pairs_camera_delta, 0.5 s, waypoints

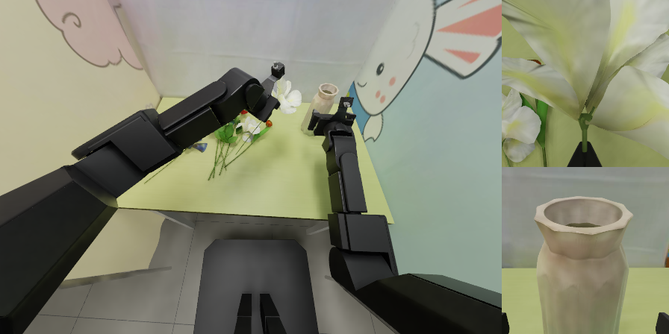R 271 -194 557, 8 -78 62, 100 6 -6, 88. L 58 -170 497, 46 5 89, 68 63 -38, 0. Base. Camera 550, 0 -49 -87

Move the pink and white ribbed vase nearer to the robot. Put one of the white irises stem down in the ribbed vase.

R: position x=+5 y=-32 z=+35 rotation rx=+0.8 ry=+0.0 rz=+0.0 grip=+12 | L: rotation rx=+0.2 ry=+0.4 rz=+0.0 | base forward=+0 left=+0 turn_left=+0.0
